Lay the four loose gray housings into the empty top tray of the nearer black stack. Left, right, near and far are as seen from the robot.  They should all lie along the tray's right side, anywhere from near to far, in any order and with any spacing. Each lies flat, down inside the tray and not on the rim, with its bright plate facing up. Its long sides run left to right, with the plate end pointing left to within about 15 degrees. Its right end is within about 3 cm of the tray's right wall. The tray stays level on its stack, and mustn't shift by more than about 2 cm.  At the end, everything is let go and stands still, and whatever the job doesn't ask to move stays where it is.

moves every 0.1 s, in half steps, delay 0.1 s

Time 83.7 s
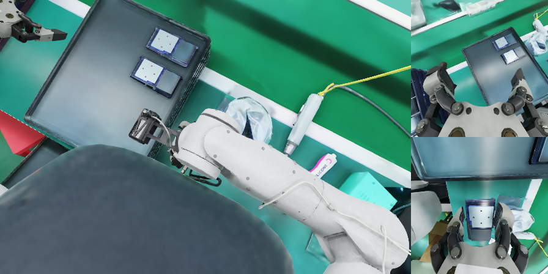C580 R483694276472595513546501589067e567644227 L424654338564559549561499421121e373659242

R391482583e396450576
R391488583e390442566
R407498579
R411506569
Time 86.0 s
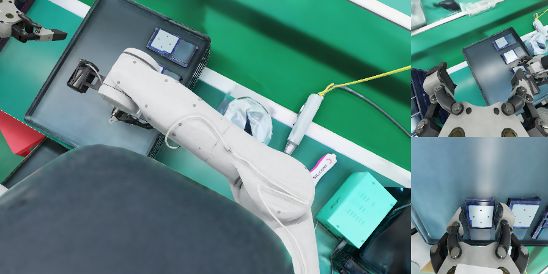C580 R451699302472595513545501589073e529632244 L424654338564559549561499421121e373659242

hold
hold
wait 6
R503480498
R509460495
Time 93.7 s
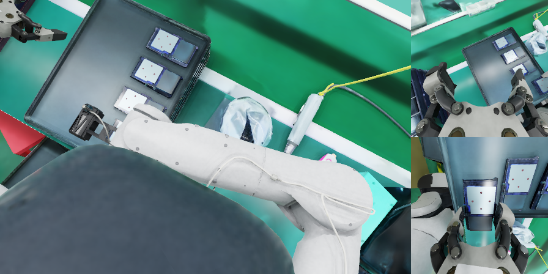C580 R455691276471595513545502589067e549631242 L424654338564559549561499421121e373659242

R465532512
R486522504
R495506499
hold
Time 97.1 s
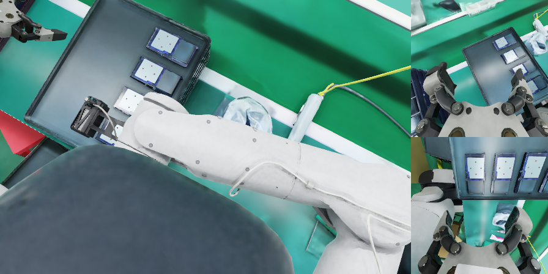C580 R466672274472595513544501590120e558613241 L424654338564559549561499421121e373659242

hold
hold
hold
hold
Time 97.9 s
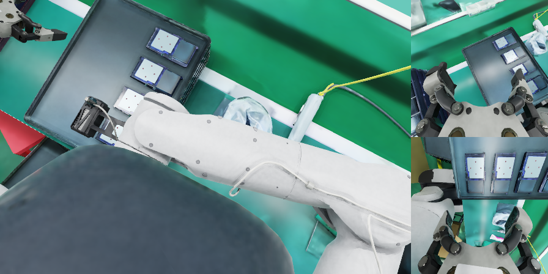C580 R466672274472595513544501590120e558613241 L424654338564559549561499421121e373659242

hold
hold
hold
hold
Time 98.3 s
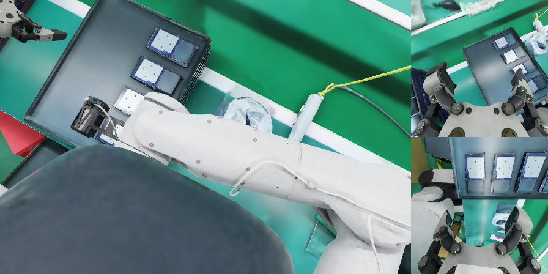C580 R466672274472595513544501590120e558613241 L424654338564559549561499421121e373659242

done
